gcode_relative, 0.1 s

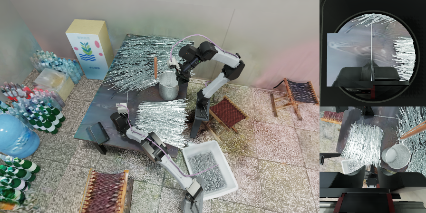R 193 -239 800, 59 22 -78, 34 -94 0, 39. L 530 -122 511, 23 -93 -30, -97 -24 0, 2. Camera 148 500 1594, 12 -56 -82, -98 -21 0

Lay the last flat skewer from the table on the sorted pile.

T1 G91 G1 X0.0 Y0.0 Z0.0 A0.0 B0.0 C0.0 S40.1
T2 G91 G1 X-2.0 Y-1.0 Z11.1 A0.0 B0.0 C0.0 S0.0
